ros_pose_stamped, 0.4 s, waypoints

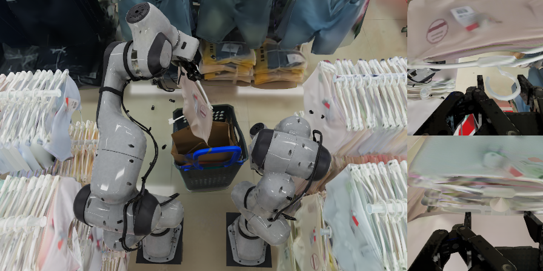R 311 -374 642, -10 -48 -87, 99 5 -14, 69. L 414 35 1214, 25 -39 -89, 94 34 11, 47. Camera -260 -13 1983, 48 2 -88, 3 -100 -1
right_pose: {position: {x: 0.3113, y: -0.3738, z: 0.6419}, orientation: {x: 0.655, y: 0.713, z: -0.216, w: 0.129}}
right_gripper: {position: 0.0690}
left_pose: {position: {x: 0.4138, y: 0.0349, z: 1.2136}, orientation: {x: 0.570, y: 0.787, z: -0.088, w: 0.220}}
left_gripper: {position: 0.0471}

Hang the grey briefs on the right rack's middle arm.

right_pose: {position: {x: 0.3134, y: -0.3825, z: 0.6147}, orientation: {x: 0.657, y: 0.703, z: -0.233, w: 0.142}}
right_gripper: {position: 0.0683}
left_pose: {position: {x: 0.4140, y: 0.0348, z: 1.2135}, orientation: {x: 0.570, y: 0.787, z: -0.088, w: 0.220}}
left_gripper: {position: 0.0172}
